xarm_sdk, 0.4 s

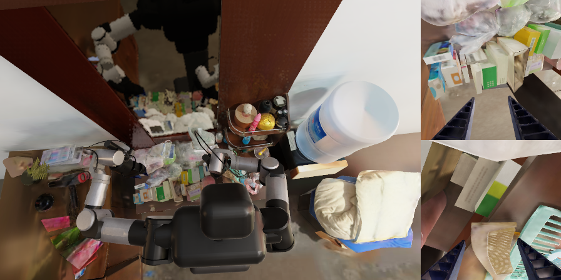R 299 -76 13, 0 -14 -99, 64 -76 11, 68. L 274 382 172, -12 -28 -95, 17 -95 26, 46. Camera 73 16 1331, 32 -1 -95, -6 -100 -1
right.set_servo_cartesian([299.2, -76.3, 13.4, 173.7, 5.0, 39.8])
right.set_gripper_position(562)
left.set_servo_cartesian([273.7, 381.7, 171.8, 164.7, 9.4, 7.6])
left.set_gripper_position(376)

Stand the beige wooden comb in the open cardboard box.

right.set_servo_cartesian([299.3, -77.3, 15.5, 175.5, 4.9, 40.1])
right.set_gripper_position(331)
left.set_servo_cartesian([273.8, 381.8, 171.9, 164.7, 9.5, 7.6])
left.set_gripper_position(367)
